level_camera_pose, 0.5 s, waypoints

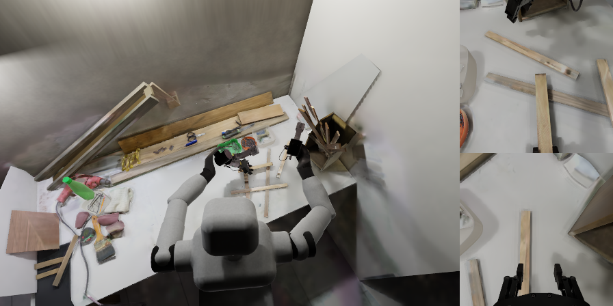R 346 1213 733, 20 85 49, 93 0 -37, 44. L 99 1268 639, 62 77 15, 23 0 -97, 20. Camera 1311, -2 86 51, 100 2 0
R587803433520585549593500463044 L525817410562577515523500403020

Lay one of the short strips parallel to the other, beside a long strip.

R586803433519585549593500464044 L523815409562577515523500403008
